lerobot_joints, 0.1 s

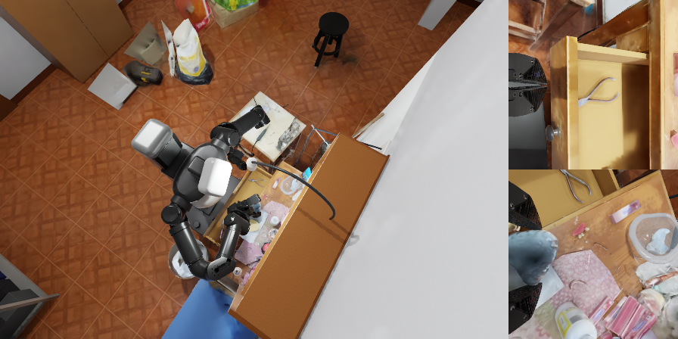R joints 93 -149 -68 -131 -111 25 -55, 286 54 199, 33 39 -86, 82 -56 6, 69. L joints 144 113 31 -119 38 -48 76, 68 268 73, 63 -6 -77, -9 -100 0, 0. Camera 394 -177 1705, -16 28 -95, 87 49 0
{"right_j1.pos": 92.6, "right_j2.pos": -149.0, "right_j3.pos": -67.8, "right_j4.pos": -131.4, "right_j5.pos": -110.6, "right_j6.pos": 25.4, "right_j7.pos": -54.5, "right_grip.pos": 75, "left_j1.pos": 144.1, "left_j2.pos": 112.5, "left_j3.pos": 30.7, "left_j4.pos": -118.8, "left_j5.pos": 38.5, "left_j6.pos": -48.0, "left_j7.pos": 76.5, "left_grip.pos": 0}

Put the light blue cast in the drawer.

{"right_j1.pos": 96.9, "right_j2.pos": -157.3, "right_j3.pos": -66.6, "right_j4.pos": -127.0, "right_j5.pos": -107.1, "right_j6.pos": 22.8, "right_j7.pos": -55.2, "right_grip.pos": 51, "left_j1.pos": 144.1, "left_j2.pos": 112.5, "left_j3.pos": 30.7, "left_j4.pos": -118.8, "left_j5.pos": 38.5, "left_j6.pos": -48.0, "left_j7.pos": 76.5, "left_grip.pos": 0}
